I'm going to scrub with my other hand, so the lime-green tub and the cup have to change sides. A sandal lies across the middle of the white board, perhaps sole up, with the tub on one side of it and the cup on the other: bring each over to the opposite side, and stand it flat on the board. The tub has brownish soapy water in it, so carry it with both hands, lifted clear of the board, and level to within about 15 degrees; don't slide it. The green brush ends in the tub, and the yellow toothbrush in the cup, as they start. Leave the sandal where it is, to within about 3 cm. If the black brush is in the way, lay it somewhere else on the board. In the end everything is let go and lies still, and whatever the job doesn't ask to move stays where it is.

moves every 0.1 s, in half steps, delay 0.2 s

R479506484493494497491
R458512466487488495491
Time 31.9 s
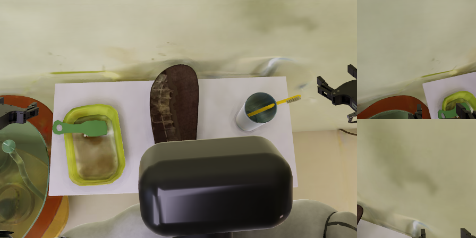C574 R581726339472558576593498536064e576686232 L420728324511583555598499483065e433688241

R433522447479478492479e523486478
R420532436474476489484e534484480
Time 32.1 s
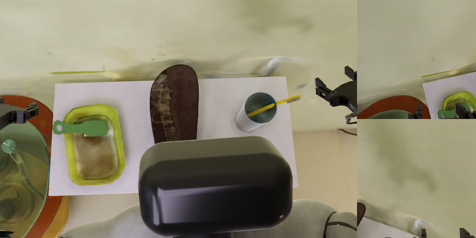C574 R578727337471561574592498538059e577686231 L420728324511583555598499483065e433688241

R418542440470472486480
R418550448470472486488
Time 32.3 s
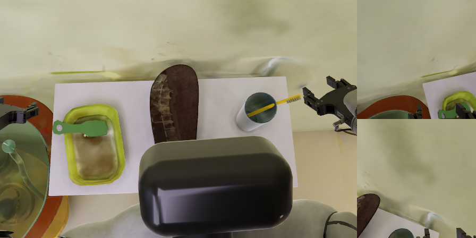C574 R569729332466567566589500545047e578685230 L420728324511583555598499483065e433688241

R416560472474472487490
R415570488476474489500e523512563
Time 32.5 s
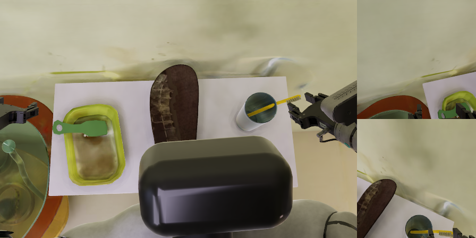C574 R561734325464576555584502553036e580684231 L420728324511583555598499483065e433688241

R431562499481480492500e533506563
R455550504487482492500
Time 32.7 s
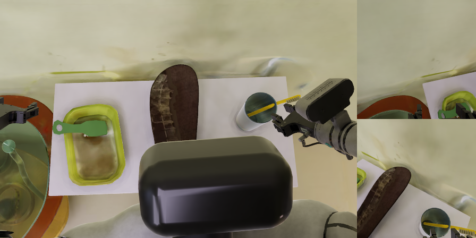C574 R549743322461583540578506562029e582686237 L420728324511583555598499483065e433688241

R481528505493492495500
R489508502
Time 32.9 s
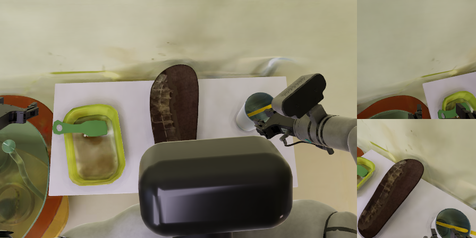C574 R545747322461585535575507566029e584687242 L420728324511583555598499483065e433688241

hold
Re510498502
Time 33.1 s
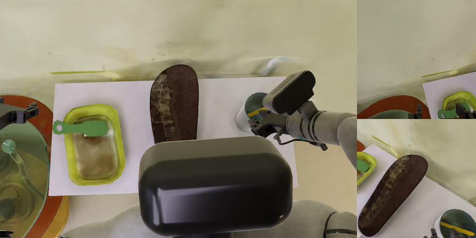C574 R544749323462586533574507567029e584687244 L420728324511583555598499483065e433688241

Re510498502
hold
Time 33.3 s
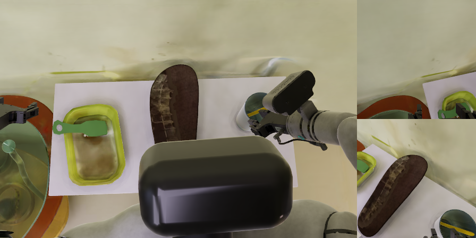C574 R544749323462586533574507567029e584687245 L420728324511583555598499483065e433688241

hold
hold
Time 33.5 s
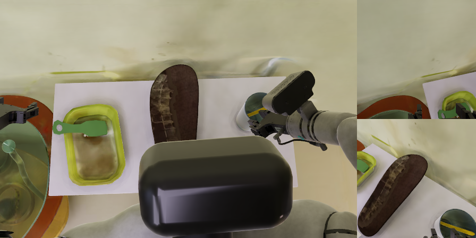C574 R544749322462587533574507567029e585687245 L420728324511583555598499483065e433688241

R492522513
R483544523
R479550525502498498500
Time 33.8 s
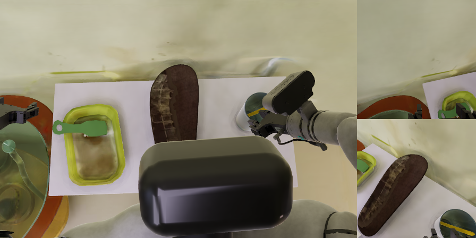C574 R543751323462587533574507567029e584687246 L420728324511583555598499483065e433688241

R480548521e518496524
R485542513500500500488e528492522
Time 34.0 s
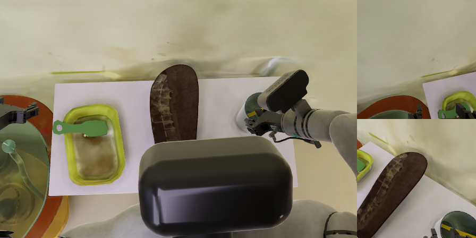C574 R541756326462587533573506568029e584688247 L420728324511583555598499483065e433688241

R498536510500500498488
R499520506500500498475
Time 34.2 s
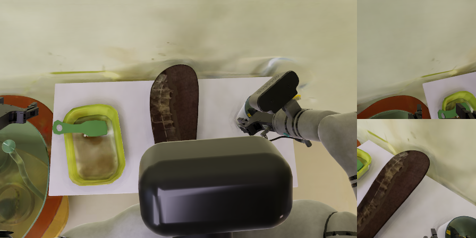C574 R539760327462586533573507568027e584687249 L420728324511583555598499483065e433688241

R496506501500500500481
R500500502502500500491e521492508
